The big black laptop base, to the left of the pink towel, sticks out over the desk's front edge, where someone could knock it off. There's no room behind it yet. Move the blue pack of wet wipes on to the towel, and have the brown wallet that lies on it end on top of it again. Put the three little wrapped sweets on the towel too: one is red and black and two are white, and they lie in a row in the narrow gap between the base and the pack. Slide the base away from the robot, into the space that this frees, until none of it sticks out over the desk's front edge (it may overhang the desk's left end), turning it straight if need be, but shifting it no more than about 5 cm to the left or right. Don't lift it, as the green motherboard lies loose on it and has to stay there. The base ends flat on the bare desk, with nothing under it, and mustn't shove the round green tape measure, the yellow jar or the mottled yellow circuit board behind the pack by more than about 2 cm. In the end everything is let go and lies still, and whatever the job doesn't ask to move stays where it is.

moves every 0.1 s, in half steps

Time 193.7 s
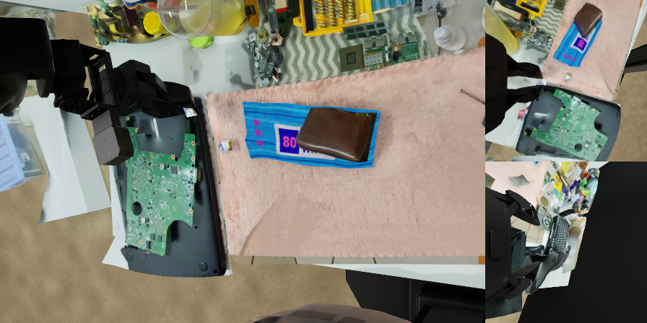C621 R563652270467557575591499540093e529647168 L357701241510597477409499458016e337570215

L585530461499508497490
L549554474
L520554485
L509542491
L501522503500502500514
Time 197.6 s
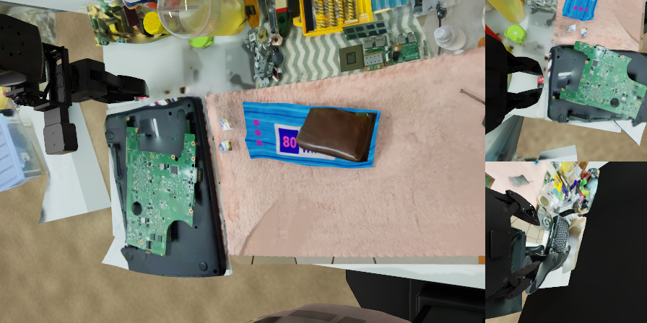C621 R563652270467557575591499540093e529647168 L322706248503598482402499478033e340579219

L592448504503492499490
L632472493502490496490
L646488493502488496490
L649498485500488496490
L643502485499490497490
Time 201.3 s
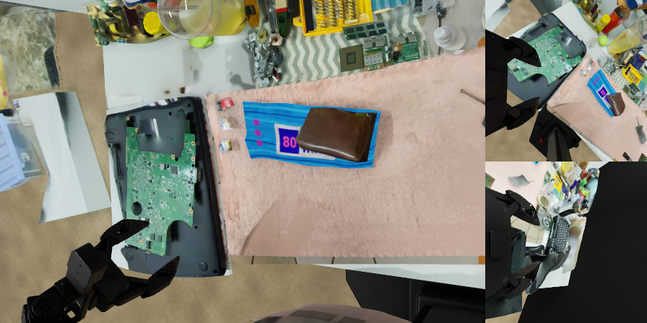C621 R563652270467557575591499540093e529647168 L346692183518593531580505440080e381596099

L473504409507432490508e569444472
L475514408505436489510
L478524411505436489507
L484544412505446494505e500440491
L488560409503454497500e497464497
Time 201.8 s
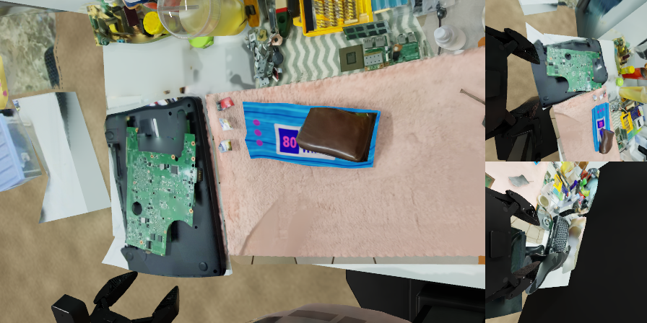C621 R563652270467557575591499540093e529647168 L339697163502589546600501492091e390583095

L495570417502460495500
L498570431503464497500
L502542466503480499500e497510501
L509516489e491498500
L503500503
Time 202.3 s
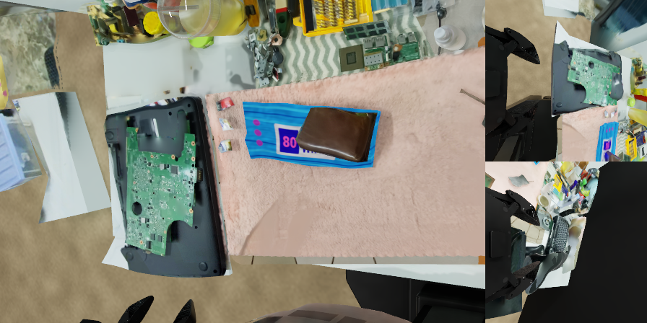C621 R563652270467557575591499540093e529647168 L338708152495588547599500512092e390584095

hold
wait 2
L500528509
L496556518
L497568527e450544515
L496568529e439538519
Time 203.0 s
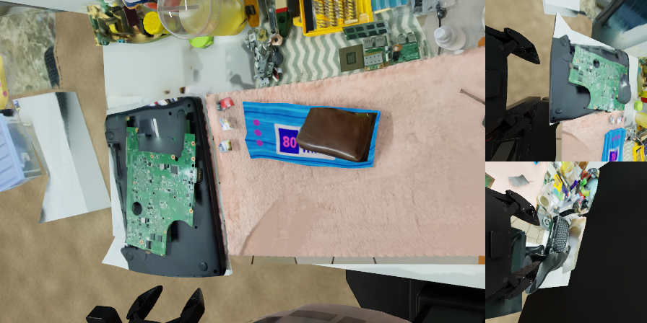C621 R563652270467557575591499540093e529647168 L337718155494588547599500512092e384589097

L501544533
L501522538
L497502542e458496512
L496494544e449486510
L497490536
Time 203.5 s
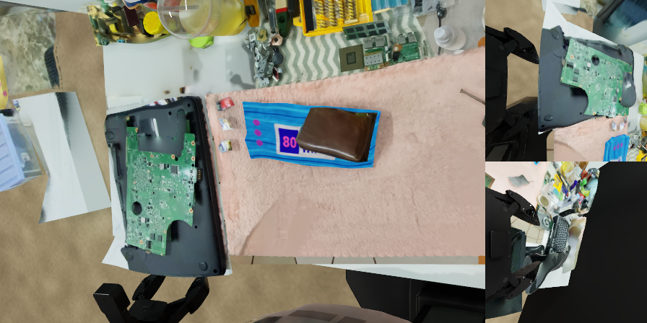C621 R563652270467557575591499540093e529647168 L336722162495589545599500512092e374591100

L495484546
L491478555
L487476553e466490511
L488478552e464488512
L490478548
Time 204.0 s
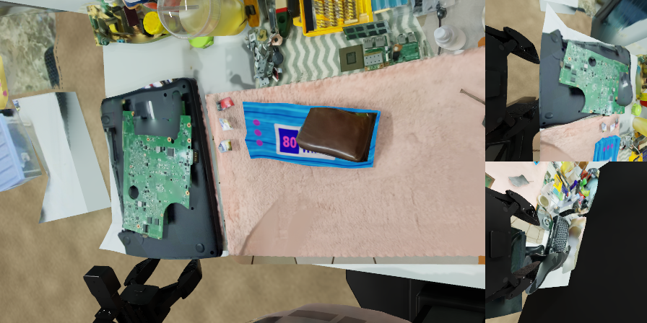C621 R563652270467557575591499540093e529647168 L334719169495589545599499513093e368590101

L491478551
L488476556506502501500
L489480554
L487484558
L490486548505502502500
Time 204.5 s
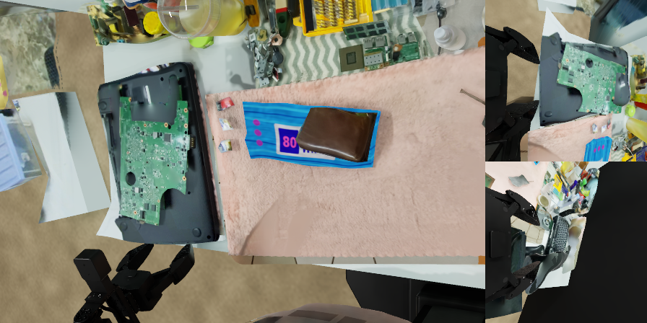C621 R563652270467557575591499540093e529647168 L332716177495590544599499513093e364590103

L500500500500500500500
L500500500
L500498504
L500498504
L498498504
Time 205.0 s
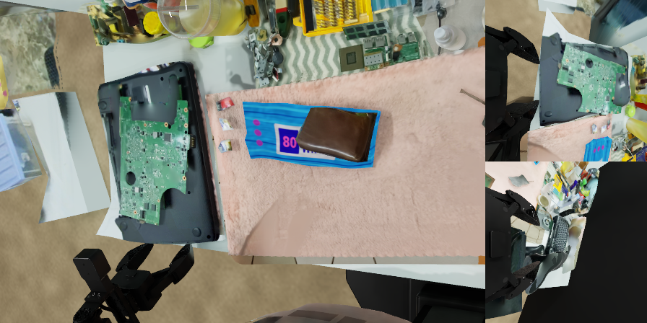C621 R563652270467557575591499540093e529647168 L332716177495590544599499513093e364590103

L498498504
L497496512
L495492517
L495492517
L494490524
L492490527
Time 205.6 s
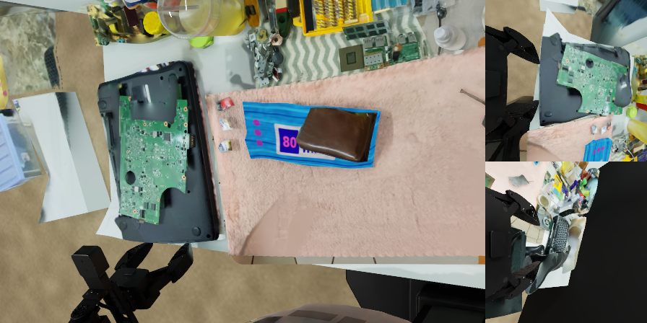C621 R563652270467557575591499540093e529647168 L332716177496591542599498513093e363590104

L493490530
L495490526505502502500
L494490528505502502500
L494488528
L492488532
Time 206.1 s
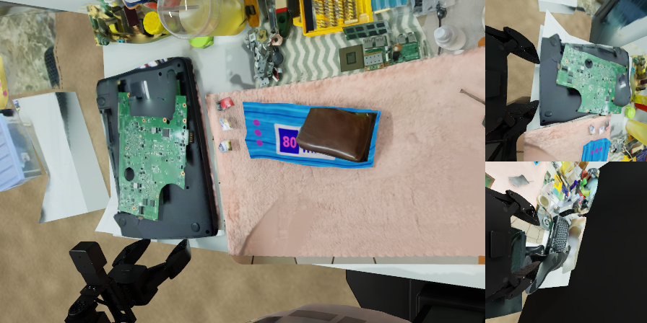C621 R563652270467557575591499540093e529647168 L331715179496590542599499513093e362590104

L493488530
L495490526
L496490524
L497494521
L497494521
L497492521
L497492521
L497494521
L498494519
L499482502
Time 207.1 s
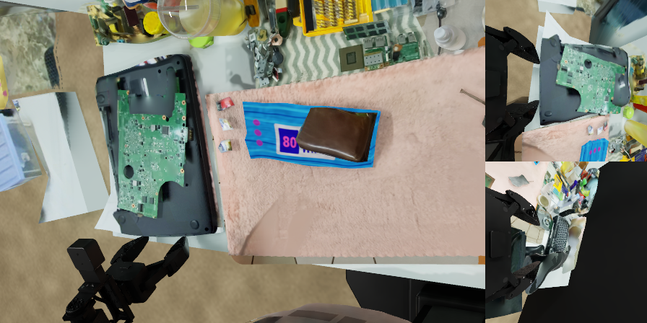C621 R563652270467557575591499540093e529647168 L331714180495590543599499513093e362589105

L500472485
L498464484
L497464488
L496472500494504499478
L496482500487506499478
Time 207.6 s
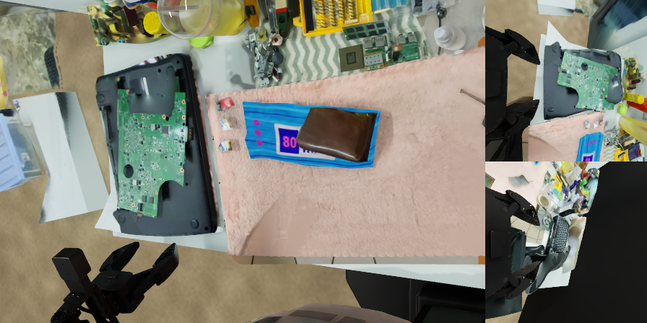C621 R563652270467557575591499540093e529647168 L330707178496591542599499511084e362583103

L494484508487508501464
L494486508488508501474
L496488509488508501468
L495488506488508501478
L493486510489508500468
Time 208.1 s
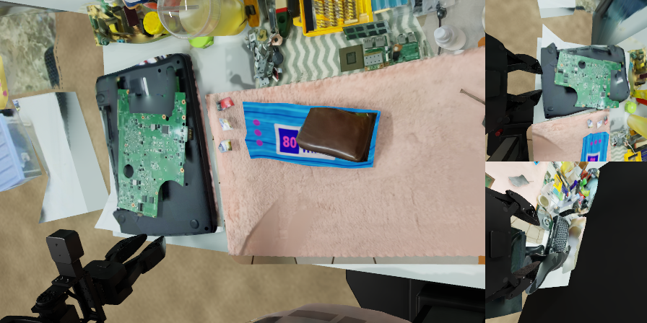C621 R563652270467557575591499540093e529647168 L329704180499595531600500505037e355581108

L492488508489506500477
L493492510488508501473
L496494509488508501482
L495506522485508500490
L490518533480508500500
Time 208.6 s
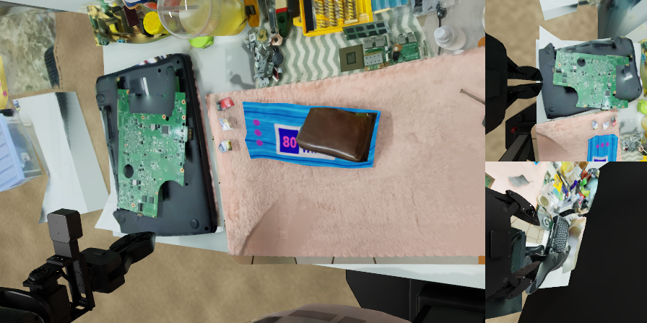C621 R563652270467557575591499540093e529647168 L328704182500598518600500499003e346581114

L489512530488506501500
L493504515
hold
hold
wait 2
L498502504
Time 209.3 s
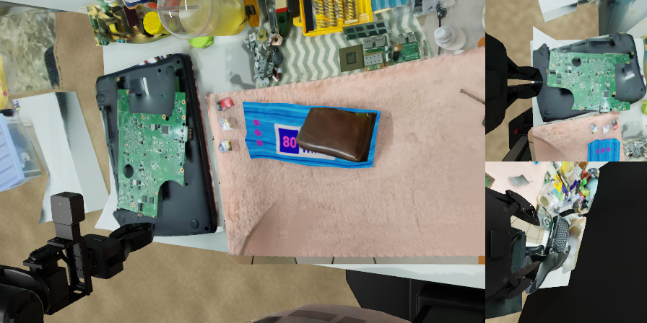C621 R563652270467557575591499540093e529647168 L327705185500599515600500497002e342584119

L499504508
L500506511
L500506509
L501506507
L503502508
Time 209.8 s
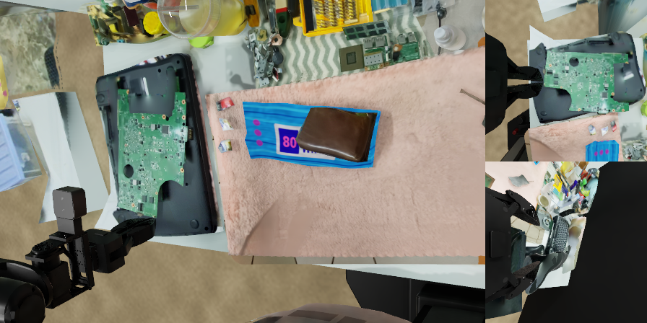C621 R563652270467557575591499540093e529647168 L327706187500599515600500497002e341586121

L502500510
L500500500
hold
hold
hold
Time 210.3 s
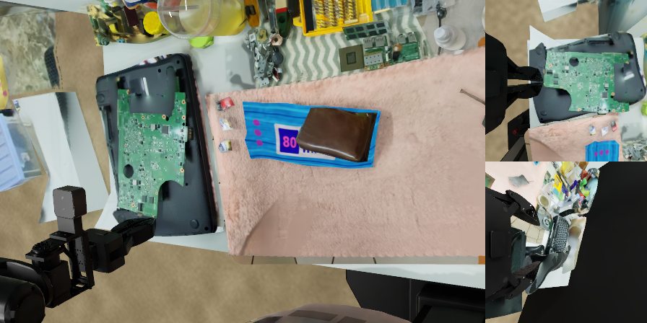C621 R563652270467557575591499540093e529647168 L327706187500599514600500497002e341586121

hold
L502500505
L503498508
L506498511
L506496516
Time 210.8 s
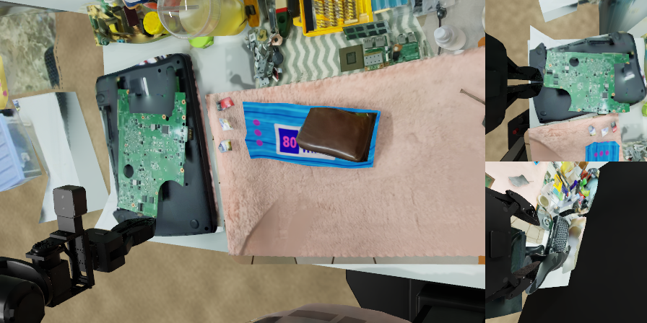C621 R563652270467557575591499540093e529647168 L327706187500599514600501498002e340587121

L507496518
L510496522
L507498518
L508498517
L508498517
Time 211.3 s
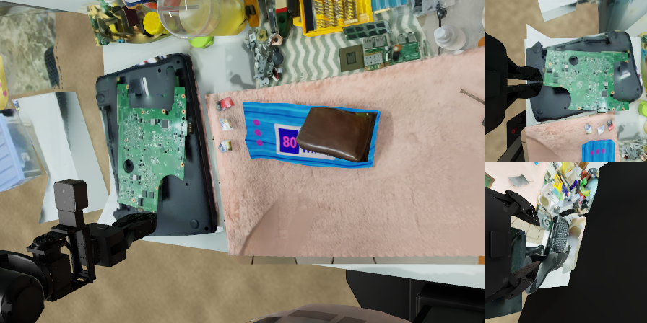C621 R563652270467557575591499540093e529647168 L328706190500599514600500498002e340588122

L508498517
L507498514
L508498512
L507498514
L508498517
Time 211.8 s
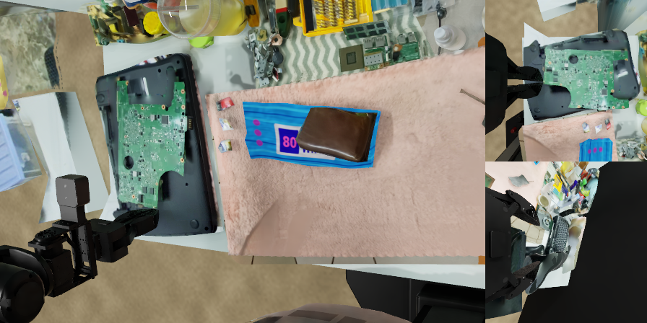C621 R563652270467557575591499540093e529647168 L329706192500599514600500498002e339589124

L508498517
L506498516
L505498513
L505498513
L506498511
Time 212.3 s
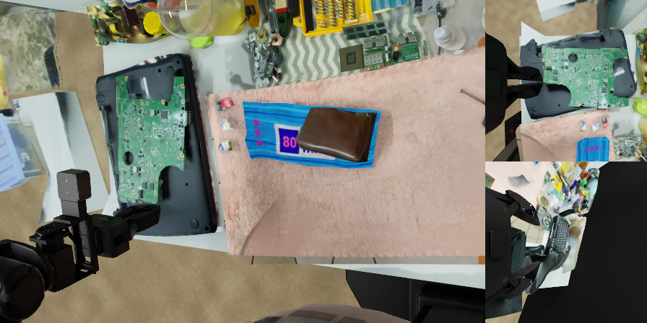C621 R563652270467557575591499540093e529647168 L330706194500599514600500498002e338591125

L507498514
L508498517
L508498517
L505498513
L503498508
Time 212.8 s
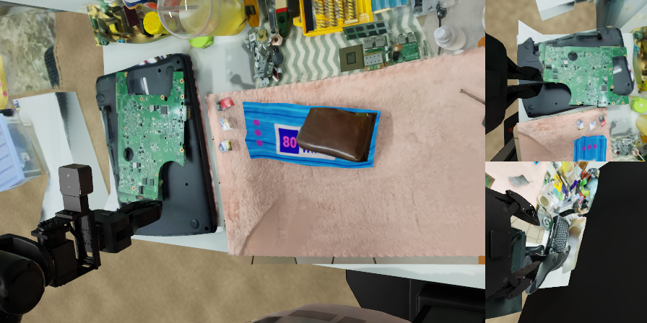C621 R563652270467557575591499540093e529647168 L332706196500599514600500498002e338592126

L502498505
L502498505
L502498505
L502500505
L501500503
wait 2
L501486483500500500507
L502472466502500501507
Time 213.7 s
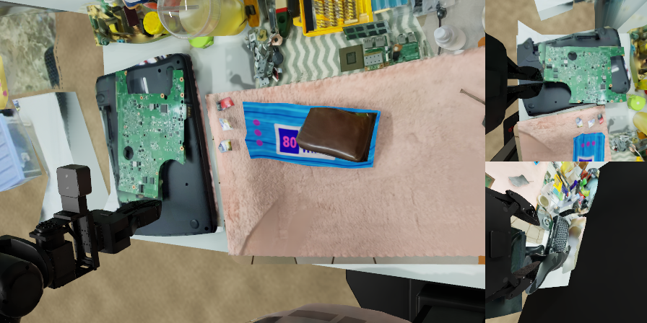C621 R563652270467557575591499540093e529647168 L332703196500599516600500497004e339591124

L500468456504498500521
L502472455507498499519
L501472454506498501530
L501472452506498501522
L502472457507498499531
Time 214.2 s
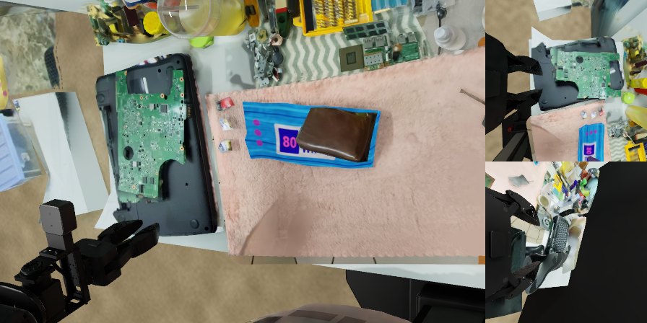C621 R563652270467557575591499540093e529647168 L333696187501597524600500497039e349580112

L501474454507498499522
L501474454506498501532
L501472452506496501523
L502472455507498499532
L501474452507498499522
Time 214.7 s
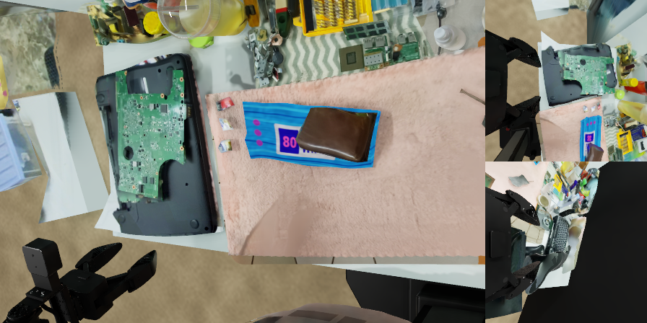C621 R563652270467557575591499540093e529647168 L334689180501595532600500498077e360570104

L499486467502498501514
L500498480497498501506
L501500494
L498502490
L498502490
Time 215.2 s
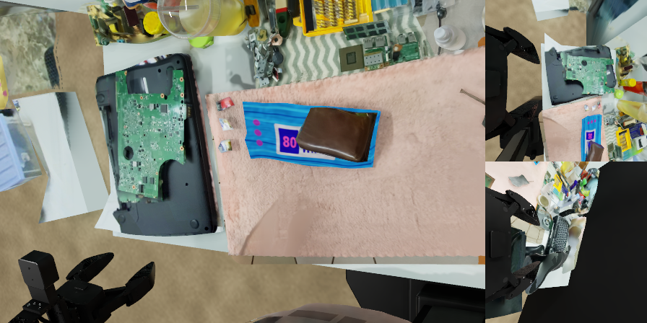C621 R563652270467557575591499540093e529647168 L334687176501594533600500498092e363567102

L499502493
L498500495
L499500497
hold
hold
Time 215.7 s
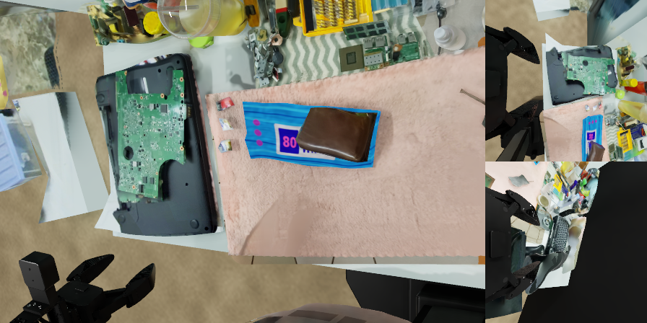C621 R563652270467557575591499540093e529647168 L334687176501595532600500498092e364566102

hold
hold
hold
hold
hold
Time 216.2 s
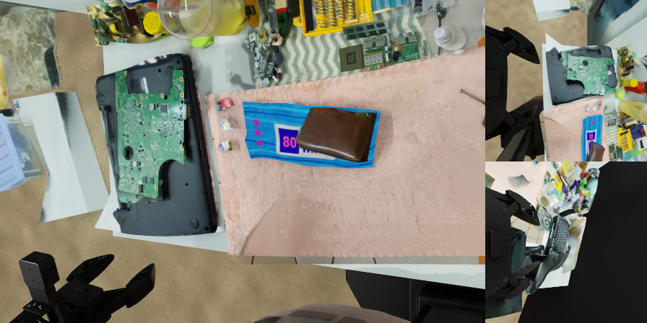C621 R563652270467557575591499540093e529647168 L334687176500595532600500498092e364566102

hold
hold
hold
hold
hold
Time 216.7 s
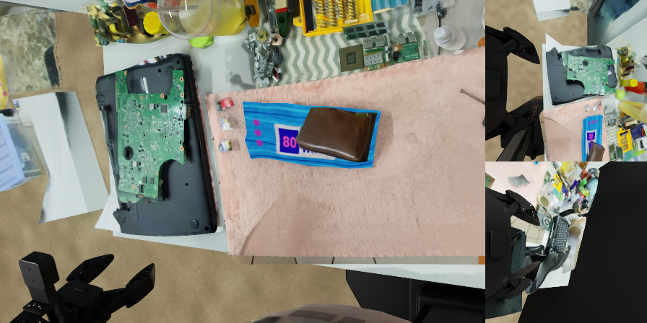C621 R563652270467557575591499540093e529647168 L334687176500595532600500498092e364566102

done
